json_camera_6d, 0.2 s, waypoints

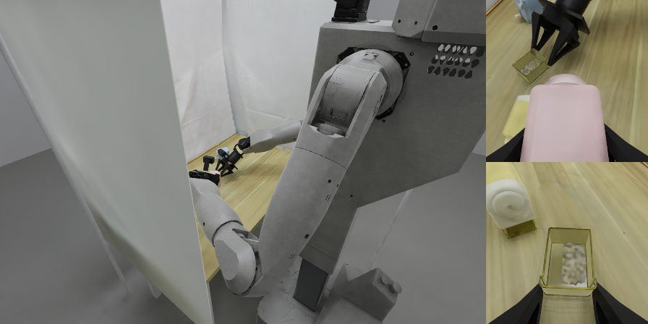R -131 62 1291, -69 72 -10, -57 -45 69, 43. L -138 81 1090, 25 3 97, 95 17 -25, 54. Base. Head 0 64. Camera 826, 0 -83 -57
{"right": {"position": [-0.131, 0.062, 1.291], "rotation": [-0.447, -0.529, -0.721, -0.570, -0.453, 0.686], "gripper": 0.043}, "left": {"position": [-0.138, 0.081, 1.090], "rotation": [0.176, -0.984, -0.012, 0.953, 0.173, -0.249], "gripper": 0.054}, "base": [0.000, 0.000, 0.000], "head": [0.000, 1.124]}

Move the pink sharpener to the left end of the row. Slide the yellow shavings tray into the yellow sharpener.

{"right": {"position": [-0.129, 0.064, 1.290], "rotation": [-0.432, -0.511, -0.743, -0.612, -0.439, 0.658], "gripper": 0.032}, "left": {"position": [-0.162, 0.082, 1.093], "rotation": [0.136, -0.991, 0.009, 0.973, 0.131, -0.189], "gripper": 0.043}, "base": [0.000, 0.000, 0.000], "head": [0.000, 1.124]}
